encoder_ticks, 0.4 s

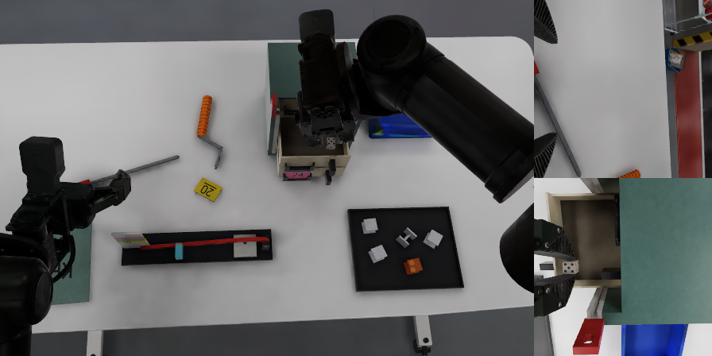R joints -80 -18 84 -55 -145 53 -80, 546 -133 113, 13 -21 -97, 2 -98 22, 17. L joints -3 16 3 -116 16 64 -1, 531 282 46, 75 -6 -66, -7 -100 0, 96. Camera 174 11 858, 38 -4 -92, -2 -100 4
1135,1844,2999,1423,393,2652,1134,17,2015,2226,2085,734,2233,2781,2039,96

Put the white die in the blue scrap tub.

1097,1827,3024,1387,338,2637,1115,0,2015,2226,2085,734,2233,2781,2039,96
